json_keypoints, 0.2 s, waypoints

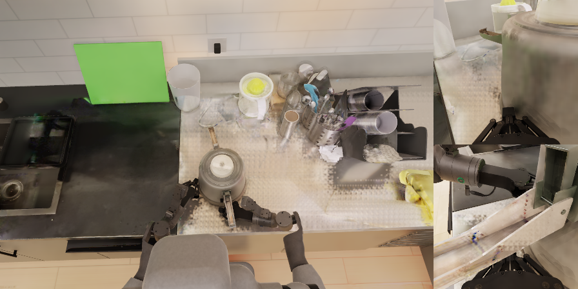R 342 -56 37, 29 93 -25, 95 -30 -3, 0. L 464 37 59, 85 -49 -20, -50 -87 0, 0. Camera 4 -46 1222, 47 0 -88, -3 -100 -1
{"right": {"points": [307.3, -167.6, 66.6, 332.0, -53.4, 37.4, 351.1, -59.4, 36.8]}, "left": {"points": [361.6, 95.9, 83.0, 458.5, 28.5, 59.5, 468.5, 45.8, 59.5]}}

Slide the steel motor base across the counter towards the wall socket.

{"right": {"points": [302.1, -147.2, 68.3, 339.0, -36.3, 39.3, 357.3, -44.3, 38.9]}, "left": {"points": [351.7, 99.6, 78.9, 449.4, 34.3, 52.5, 459.1, 51.8, 52.7]}}
